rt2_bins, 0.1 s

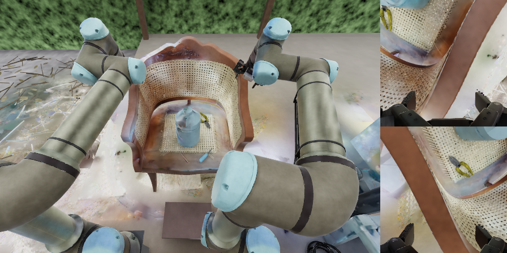R 630 -295 442, 42 2 -91, 47 85 24, 87. L 643 257 442, 42 -5 -90, -44 86 -25, 87. Camera -64 -24 930, 65 -1 -76, -1 -100 0

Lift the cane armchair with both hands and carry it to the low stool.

0 125 128 135 128 129 129 0 124 128 135 128 128 128 0
